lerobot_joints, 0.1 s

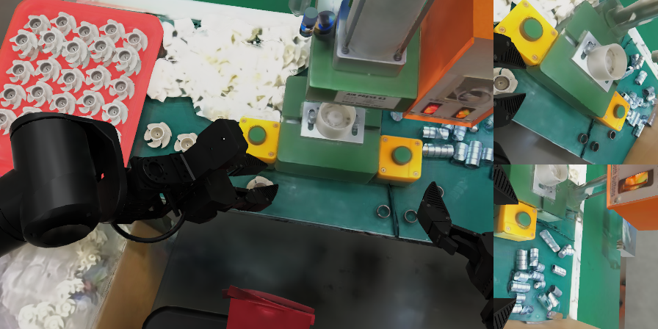R joints 30 -25 -17 -159 -56 62 -28, 381 -231 138, 82 13 -56, 14 -99 -2, 108. L joints -19 52 -32 -137 63 67 10, 359 51 58, 38 -52 -76, -81 -59 0, 32. Camera 157 41 770, 30 5 -95, 17 -98 0
{"right_j1.pos": 30.4, "right_j2.pos": -25.1, "right_j3.pos": -16.6, "right_j4.pos": -158.6, "right_j5.pos": -55.8, "right_j6.pos": 62.1, "right_j7.pos": -27.9, "right_grip.pos": 100, "left_j1.pos": -18.7, "left_j2.pos": 51.7, "left_j3.pos": -32.0, "left_j4.pos": -137.4, "left_j5.pos": 62.6, "left_j6.pos": 67.3, "left_j7.pos": 10.0, "left_grip.pos": 30}

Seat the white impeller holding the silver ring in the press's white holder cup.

{"right_j1.pos": 30.4, "right_j2.pos": -25.1, "right_j3.pos": -16.6, "right_j4.pos": -158.6, "right_j5.pos": -55.8, "right_j6.pos": 62.1, "right_j7.pos": -27.9, "right_grip.pos": 100, "left_j1.pos": -4.5, "left_j2.pos": 58.2, "left_j3.pos": -29.9, "left_j4.pos": -139.8, "left_j5.pos": 54.5, "left_j6.pos": 47.9, "left_j7.pos": 10.0, "left_grip.pos": 30}
